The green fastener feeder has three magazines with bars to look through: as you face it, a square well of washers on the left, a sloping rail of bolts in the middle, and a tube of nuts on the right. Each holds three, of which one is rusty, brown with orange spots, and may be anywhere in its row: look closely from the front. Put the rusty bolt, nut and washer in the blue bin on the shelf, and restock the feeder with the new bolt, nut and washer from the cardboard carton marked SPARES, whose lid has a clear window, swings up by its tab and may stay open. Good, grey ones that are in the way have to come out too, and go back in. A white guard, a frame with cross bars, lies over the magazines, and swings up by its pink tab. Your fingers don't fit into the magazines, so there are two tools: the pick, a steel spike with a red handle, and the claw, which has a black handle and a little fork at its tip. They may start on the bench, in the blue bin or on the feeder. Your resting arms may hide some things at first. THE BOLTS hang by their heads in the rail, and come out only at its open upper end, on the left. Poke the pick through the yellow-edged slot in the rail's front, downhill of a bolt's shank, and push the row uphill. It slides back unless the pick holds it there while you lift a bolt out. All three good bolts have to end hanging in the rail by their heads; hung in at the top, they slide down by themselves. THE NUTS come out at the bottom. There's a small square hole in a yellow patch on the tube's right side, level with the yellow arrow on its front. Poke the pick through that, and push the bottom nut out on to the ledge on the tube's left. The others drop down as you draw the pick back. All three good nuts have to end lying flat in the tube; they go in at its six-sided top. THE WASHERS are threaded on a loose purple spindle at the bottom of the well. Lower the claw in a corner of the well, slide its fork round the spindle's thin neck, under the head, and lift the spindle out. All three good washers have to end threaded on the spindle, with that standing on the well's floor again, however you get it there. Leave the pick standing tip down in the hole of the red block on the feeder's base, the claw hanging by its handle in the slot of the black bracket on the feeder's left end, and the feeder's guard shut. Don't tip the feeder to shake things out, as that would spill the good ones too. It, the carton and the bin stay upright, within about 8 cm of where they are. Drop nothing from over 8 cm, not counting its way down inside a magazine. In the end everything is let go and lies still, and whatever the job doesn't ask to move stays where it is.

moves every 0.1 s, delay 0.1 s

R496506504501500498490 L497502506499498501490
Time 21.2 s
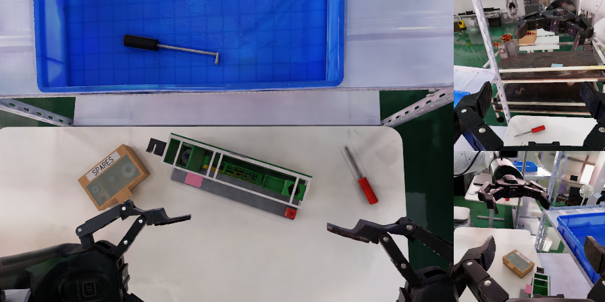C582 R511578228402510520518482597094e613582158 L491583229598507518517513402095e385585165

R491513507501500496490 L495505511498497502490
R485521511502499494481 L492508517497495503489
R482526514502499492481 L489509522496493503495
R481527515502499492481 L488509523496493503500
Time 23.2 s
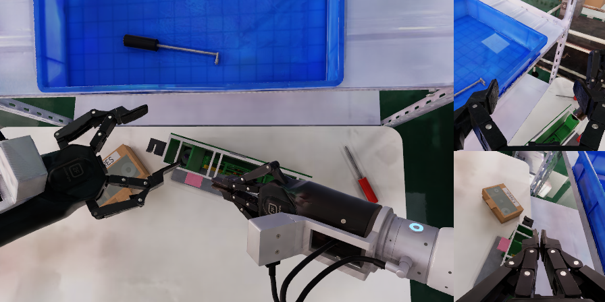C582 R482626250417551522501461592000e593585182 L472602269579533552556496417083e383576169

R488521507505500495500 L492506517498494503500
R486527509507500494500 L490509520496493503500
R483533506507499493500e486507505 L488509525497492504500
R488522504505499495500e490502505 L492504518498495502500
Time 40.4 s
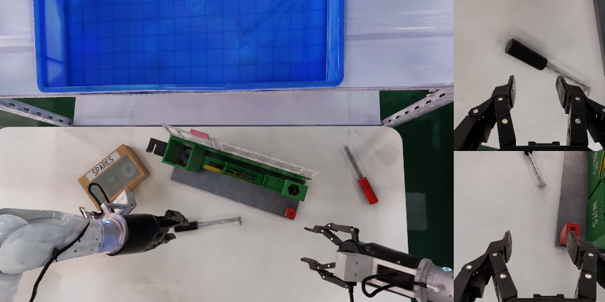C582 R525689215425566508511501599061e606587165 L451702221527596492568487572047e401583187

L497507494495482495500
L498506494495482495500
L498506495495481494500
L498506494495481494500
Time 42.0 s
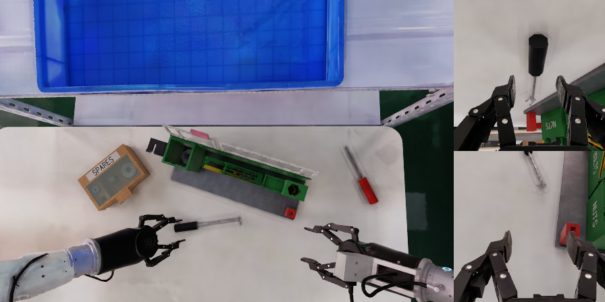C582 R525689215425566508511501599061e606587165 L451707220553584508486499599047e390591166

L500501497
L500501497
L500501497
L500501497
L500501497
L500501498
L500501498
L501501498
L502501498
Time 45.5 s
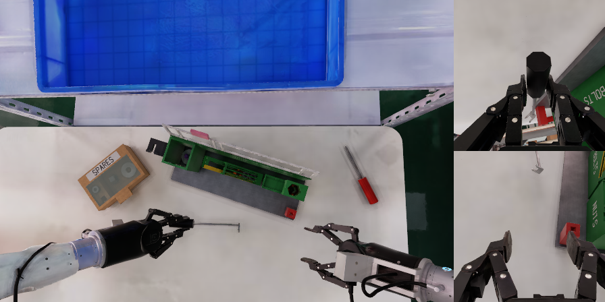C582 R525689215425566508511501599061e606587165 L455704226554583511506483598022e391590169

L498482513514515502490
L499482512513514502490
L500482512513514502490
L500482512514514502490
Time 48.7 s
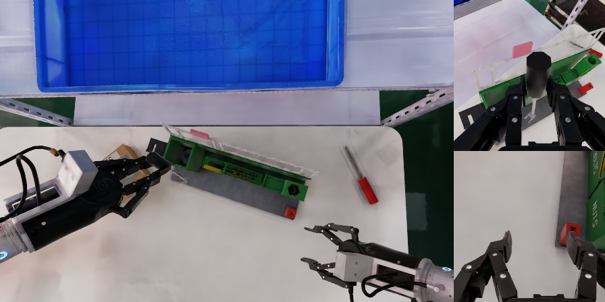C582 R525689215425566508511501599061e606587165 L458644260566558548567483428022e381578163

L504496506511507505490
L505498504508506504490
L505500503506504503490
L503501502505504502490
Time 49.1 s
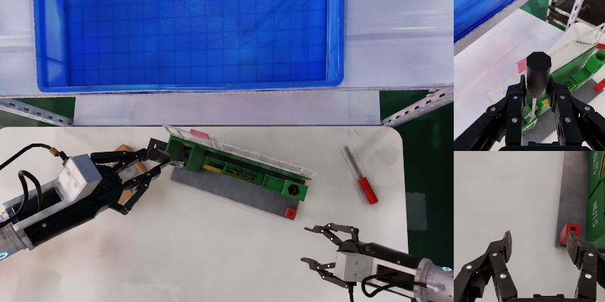C582 R525689215425566508511501599061e606587165 L459641263567555550560499420022e382579163

L503502500503502501490
L503501500
L503501499
hold
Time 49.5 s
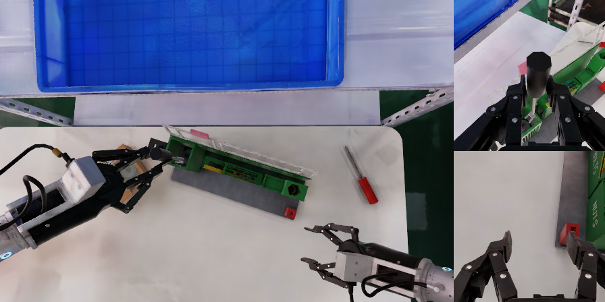C582 R525689215425566508511501599061e606587165 L459642264567553551559503419022e382580163

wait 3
L501503499
L500506500499501500490
L499512501
L499516502499501499490
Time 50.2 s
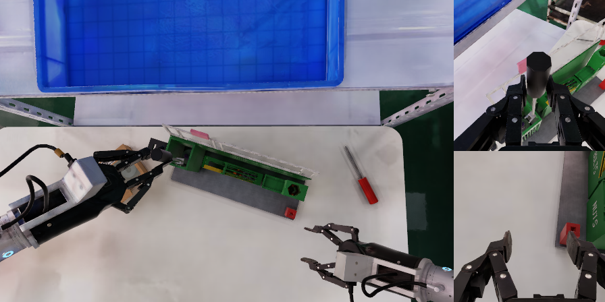C582 R525689215425566508511501599061e606587165 L458644264567554550558503419022e383582164

L501522500
L501525499
L502531499
L502535500
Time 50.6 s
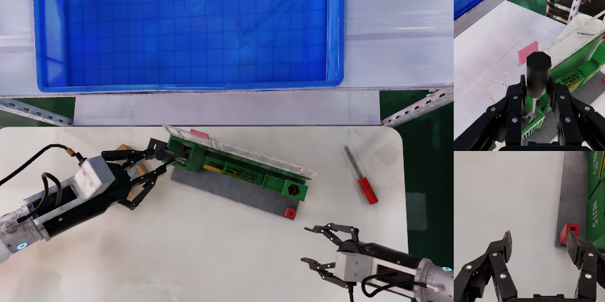C582 R525689215425566508511501599061e606587165 L458652264568554550557503418022e386585165

L503535499
L503532499
L503525499
L503519498
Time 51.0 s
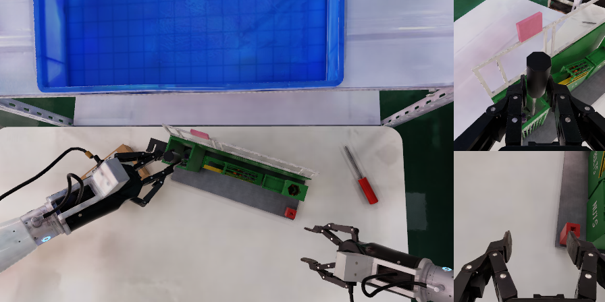C582 R525689215425566508511501599061e606587165 L458665264568554550557503418022e390591167

L503511499
L502508499
L503503501
L503501502
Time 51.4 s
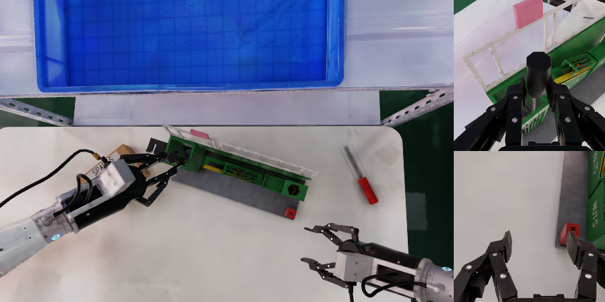C582 R525689215425566508511501599061e606587165 L458670264568554549558502418022e393593168

L505499504
L505500505
L505500507
L504500508
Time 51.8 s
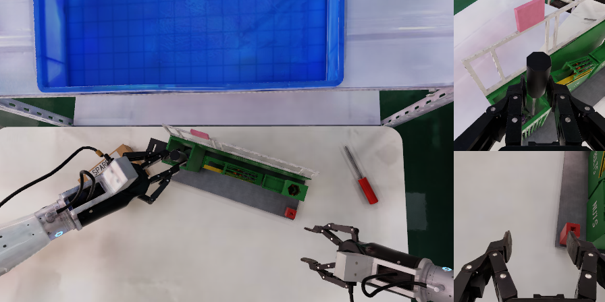C582 R525689215425566508511501599061e606587165 L459670266568554549558502418022e394593170

L504499506
L503499504
L500500502
L498500501
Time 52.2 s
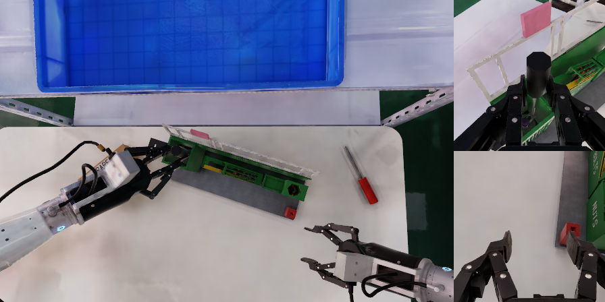C582 R525689215425566508511501599061e606587165 L460670268568554550558502418022e396593172

L496500501
L494499501
L495499501
L496498502
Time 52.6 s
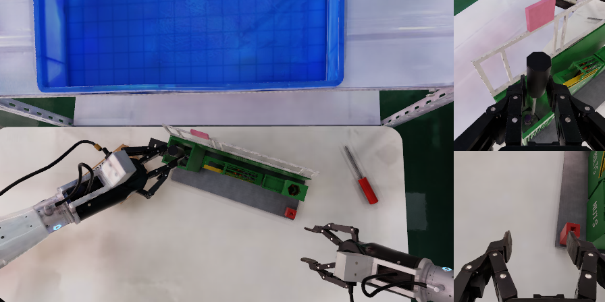C582 R525689215425566508511501599061e606587165 L458670268568554549558502418022e396593174

L499498501
L501498501
L502496501
L502495501
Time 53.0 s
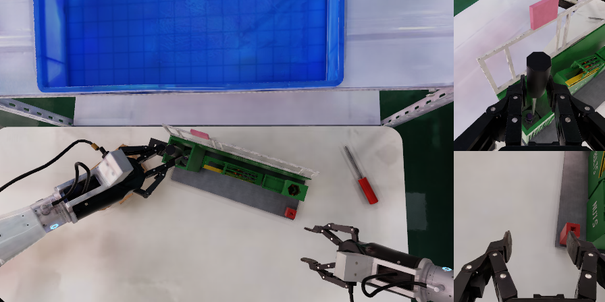C582 R525689215425566508511501599061e606587165 L457670268568554549558502418022e396592174

L501490500
L499487500500501501490
L501477499500502502490
L502468500501502503490
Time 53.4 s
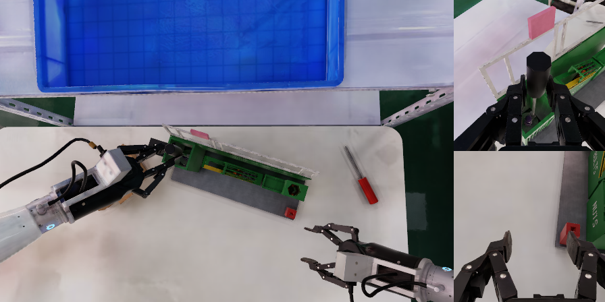C582 R525689215425566508511501599061e606587165 L458666268568555548557501418022e394590173

L504459501502504504490
L503458499502504504490
L504454500502504504490
L503455500502504504490
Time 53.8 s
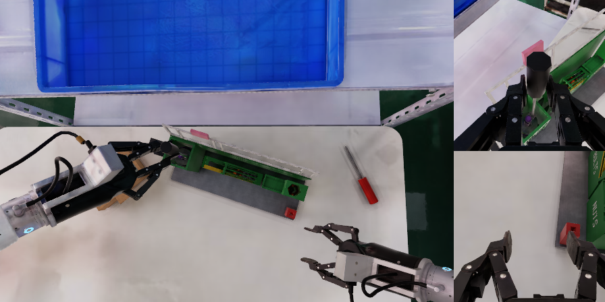C582 R525689215425566508511501599061e606587165 L460652267568557546554503416022e389583172

L504455500502504504490
L504454501502504504490
L506455499502504503490
L507455497502504501490
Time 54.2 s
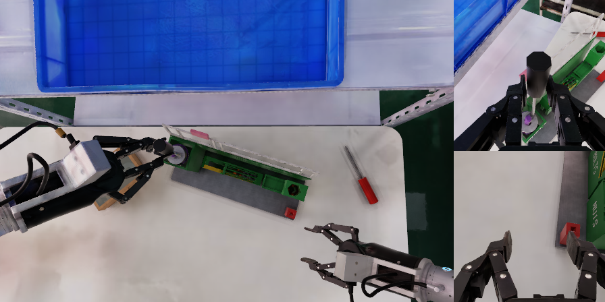C582 R525689215425566508511501599061e606587165 L461635266567560543550506413022e386575175

L513467486502507500490
L518478477501508498490
L514488480500506498490
L513501479500507499490
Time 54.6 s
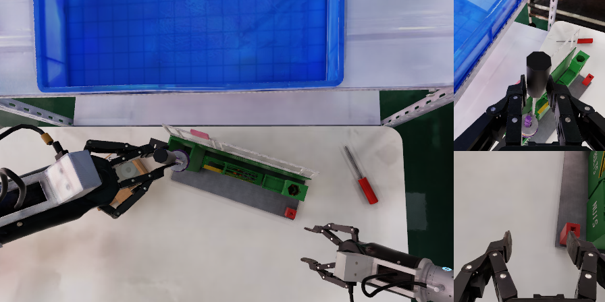C582 R525689215425566508511501599061e606587165 L467624260571559538542507410022e385570176

L515511475500509499490
L519515469499510499490
L513510481499506499490
L513512482499505500490
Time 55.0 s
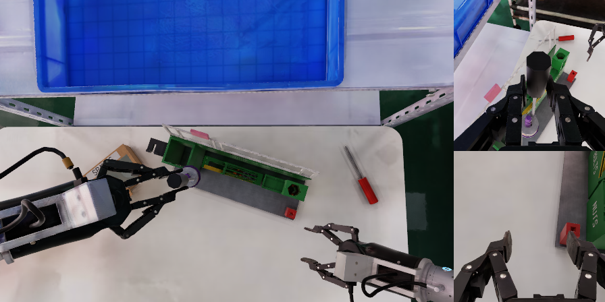C582 R525689215425566508511501599061e606587165 L472627250576558530532507405022e385572175

L514518480499507500490
L517524474499509500490
L512518481499506500490
L513518481499506500490
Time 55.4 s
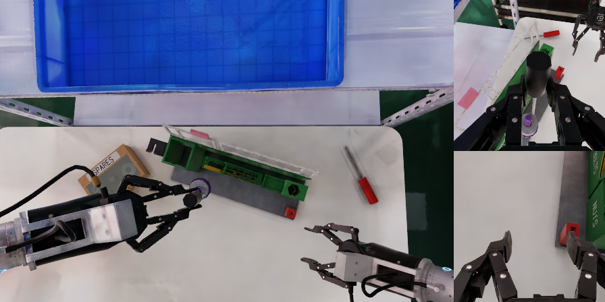C582 R525689215425566508511501599061e606587165 L476634242578559522523506403022e386575174

L515520479500507500490
L518525474499509500490
L514518481499506500490
L513518481499506500490e502505500
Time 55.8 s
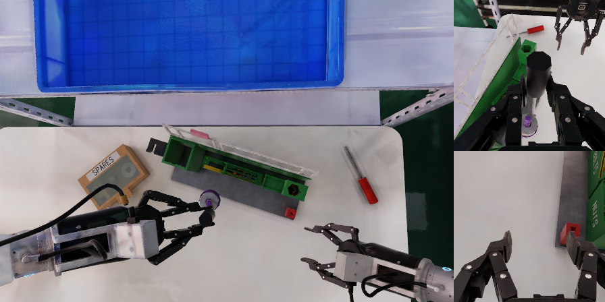C582 R525689215425566508511501599061e606587165 L481642234579560515513507401022e387579174

L515521479501507500490
L517524475500508500490
L513517481500506500490
L513518480499506500490
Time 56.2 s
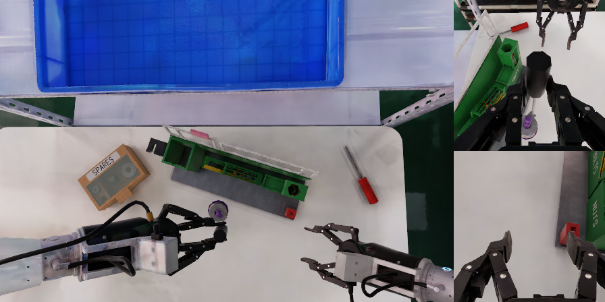C582 R525689215425566508511501599061e606587165 L486650226580560508504508400022e389582174

L514521478500507500490
L516524475500508500490
L512517482500506500490
L509517487498504499490
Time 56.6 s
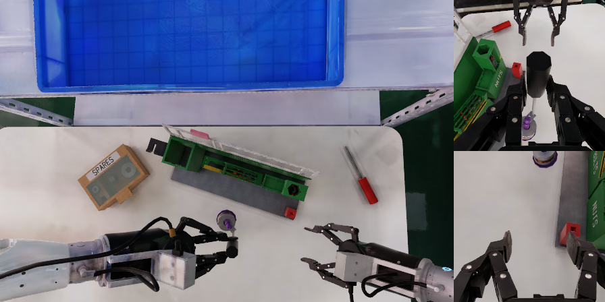C582 R525689215425566508511501599061e606587165 L491659217580560500493508401022e392587174

L506518491498504498490
L505518490497504497490
L506512492497503497490
L504509496496501497490
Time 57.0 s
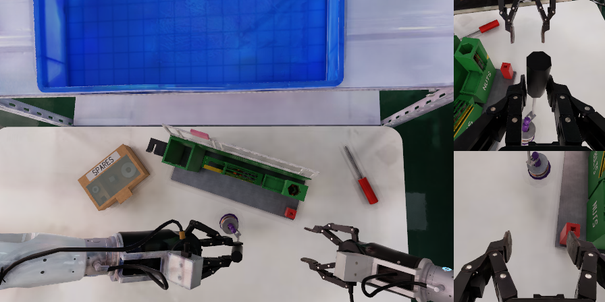C582 R525689215425566508511501599061e606587165 L492666214581558494489506401022e396590176

L501507499497500497490
L499507502497500498490
L500505502
L501504502498500498490
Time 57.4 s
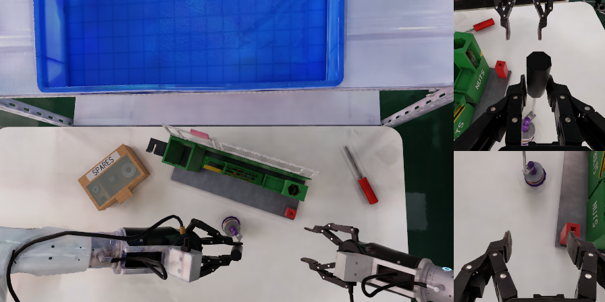C582 R525689215425566508511501599061e606587165 L491669214582556492489503401022e400592179

L501502500
L501502501e504496508
L502503501e504495509
L500503502
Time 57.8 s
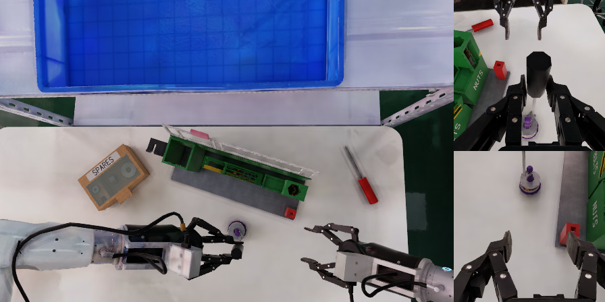C582 R525689215425566508511501599061e606587165 L492671214583555491488502401022e402592181

hold
hold
hold
R495502500 L503498498
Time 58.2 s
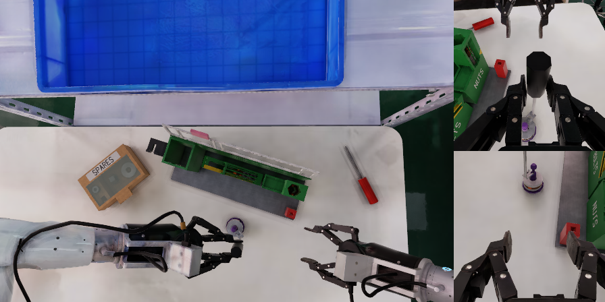C582 R525689215425566508511501599061e606587166 L491671215583555492489502401022e402591181

R490504501499500499500 L505498495
R484506500 L503491494500499499490
R482506502500499498500 L501485494500498499490
R478508503 L489481506500493499490
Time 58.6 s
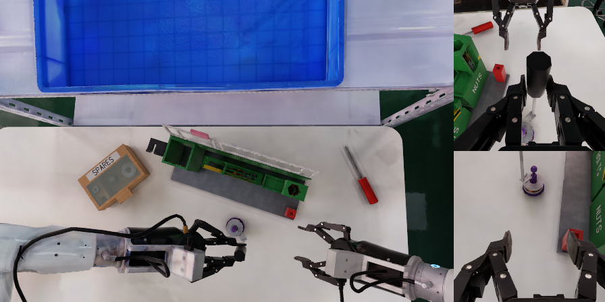C582 R520691215426567507512502599061e604588167 L494667213584554493490502401022e398590178

R475508503500498498500 L478481515500489499490
R480507502 L478487515500491500490
R481505503500499498500 L476496514500490500490
R480508502 L473500519500488500490
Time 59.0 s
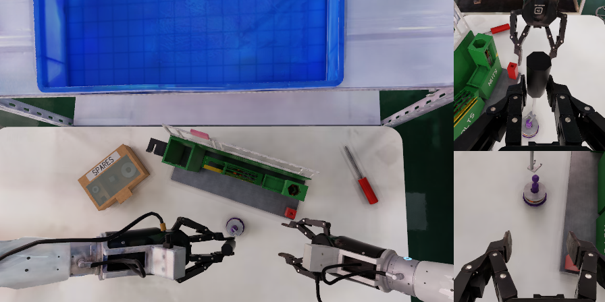C582 R512693216427568506511503599061e601589171 L488662219585553503502502400022e392588172

R477507502501499498500 L467503520499486501490
R478508502 L468505519499486501490
R477507503 L468508519499486501490
R477507502500500498500 L468510518498486501490
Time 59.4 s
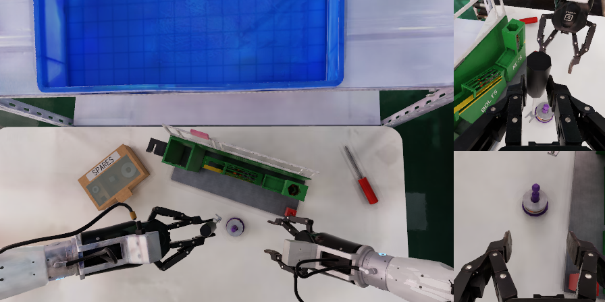C582 R503697217429570506511503599061e597591174 L476662228583553518520502402022e387586165

R478507502 L469510519499486501490
R478506502502499498500 L468510520499486502490
R479506502 L468510518499486501490
R482505502 L468509519499486501490
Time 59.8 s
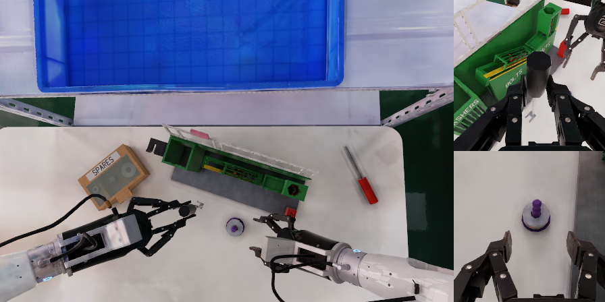C582 R493700218431572506511502599061e591592178 L463666239576554535541501409022e383586159

R486504502501500499500 L468511518499486501490
R488504501 L469510519499486501490
R492502500 L481507510499492500490
R494501501500499499500 L481507510500492500490
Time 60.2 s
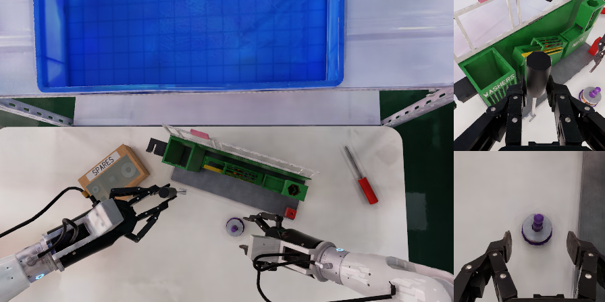C582 R488701219431572507511502599061e587593180 L453670246568556547556501417022e382586154

R494503501 L476509517500489500490
R491502502 L471512520499487501490
R495502501501500499500 L482508512499491500490
L487505511500493500490
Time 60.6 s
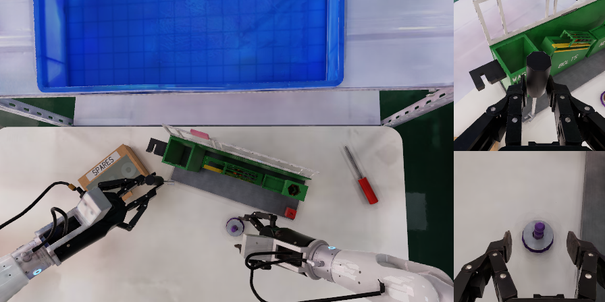C582 R486702219432573506511502599061e585593181 L444672253561556556567501426022e382587152

L488506513501492500490
R502500501 L487506515501492500490
L491506510500494499490
L492505508500495499490
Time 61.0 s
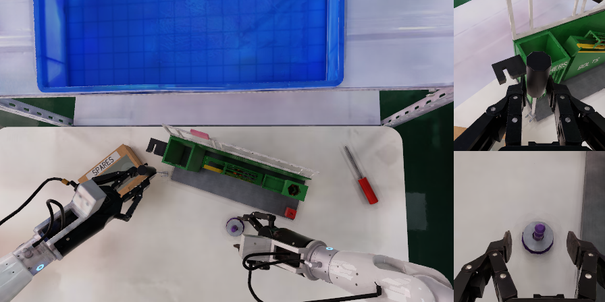C582 R485702219432573507511501599061e585593182 L440675259555555562574502433022e382588151

L493503507500496500490
L496503505500497500490
L497503505501497500490
L498503505
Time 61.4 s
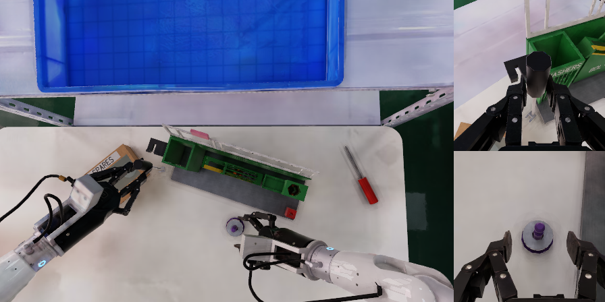C582 R486702219432573507511501599061e585593182 L437676262552555566578502437022e383589151

L498503505500497499490
L497502507500497499490
L498501504
hold
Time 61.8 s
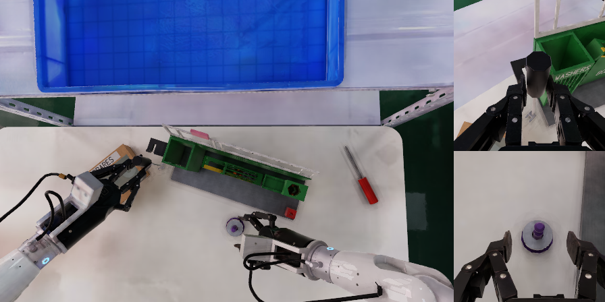C582 R486702219432573507511501599061e585593182 L436677264550554568580501440022e384591151

hold
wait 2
R498505500 L501499503
R495510501 L502500506
R492514499 L503501510
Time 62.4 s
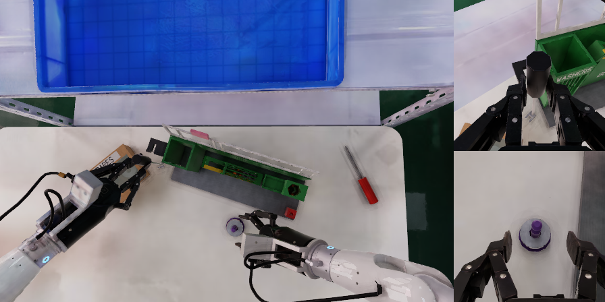C582 R486704220433574507511500599061e584594181 L436677265550554568580501440022e384591151

R490517497 L505501512500499500490
R492514497 L505500515
R494508496 L506500516
R496503498 L505500515
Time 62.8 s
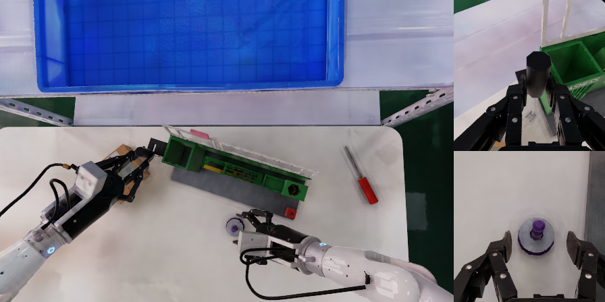C582 R484709220433574507511500599061e580598180 L437677270549554568581501441022e386592155

R497501498 L505500513
R497500498 L503503509
R497499498 L502505506
R497499498499500501490 L501505502
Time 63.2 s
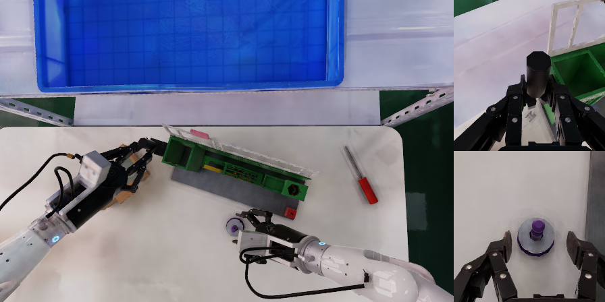C582 R484710220433574507511500599061e579599180 L439678274549554568581501441022e388593159

R497500498499500501490 L501503500
R498500498499501500481
R497500497499500500481
R499500498500499500481 L500501499500500501523
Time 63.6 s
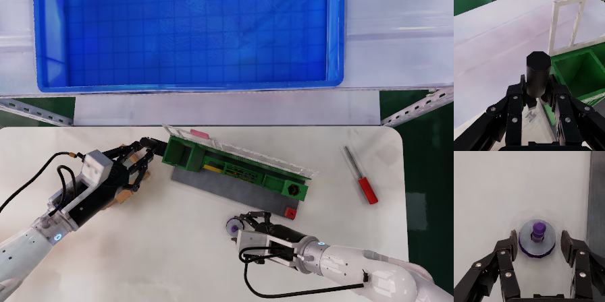C582 R483710220433574507511501599044e579599180 L439679274549554568581501441022e389594160

R499499500500500501481 L500501499500500501523
R499499500500500501481 L500501499500501500520
R499500499500501500490 L498502498499500500506
R499500499500501500490
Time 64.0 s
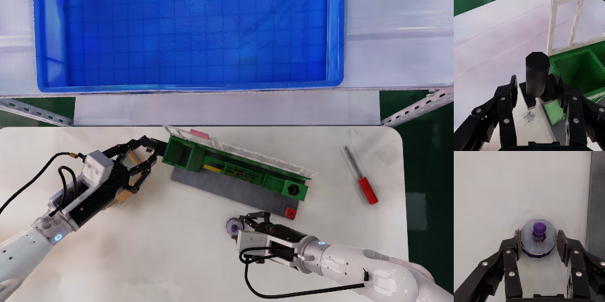C582 R483710220432573507512501599040e579599180 L439679274549554568581501441043e389594160

R500500499500500500490
hold
R500496500
R499492500
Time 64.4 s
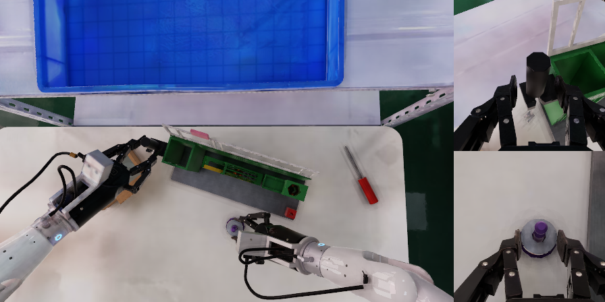C582 R483709219432573507512501599040e580598181 L439679274549554568581501441043e389594160

R499485500 L498496497
R500480500 L495493493
R501474501 L492490484500502501500
R502471502 L491489476
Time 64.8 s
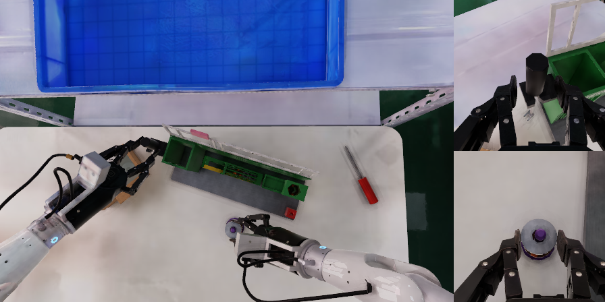C582 R483703219432573507512502599040e583593182 L438677272549554568580501441043e387592158

R508473506 L501498470498505502518
R515476509 L510510466497509503518
R515483507 L512511472498508502513
R516489507 L515513476498508501500
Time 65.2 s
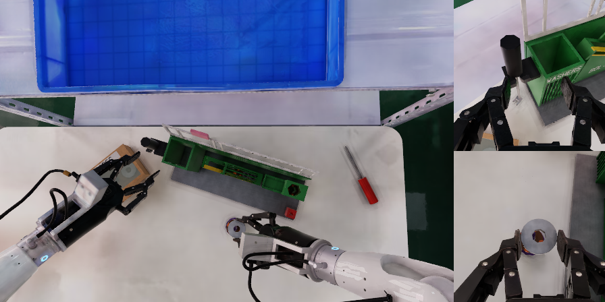C582 R487693222433573507512501599040e589585185 L439676262553557563575503434059e383589153

R520493510 L520516476498509501500
R525493514 L524518475498510501500
R517495509 L518512483498507501500
R511497505 L519512483498507501500
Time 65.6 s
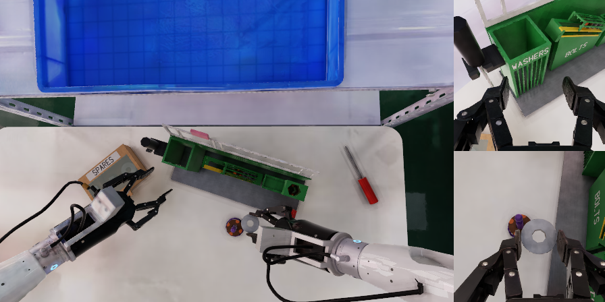C582 R495690226433574507511500599040e593583183 L446682252559559555566503425061e384590153

R508497504 L524513482500509501500
R510497505 L529517477499510501500
R506498503 L520513483498507500500
R502499501 L520512484499507500500
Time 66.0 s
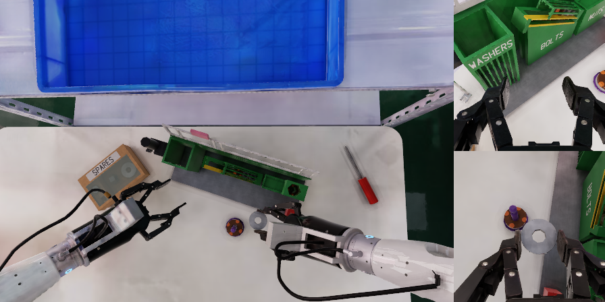C582 R500689228433574507511501599040e594583183 L455688243564562545556502417061e387593155

L523513483500509501500
L529517477499510501500
L521512485499507500500
L521512485499507500500
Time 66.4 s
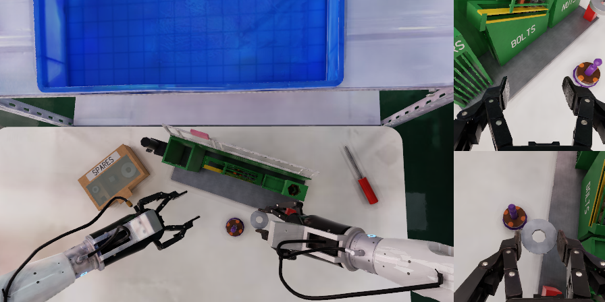C582 R500689228433574507511501599039e594583183 L462693236568563538547503412061e389595157

L523515482499509501500
L529516478499510501500
L521511486500507500500
L519510487500507500500
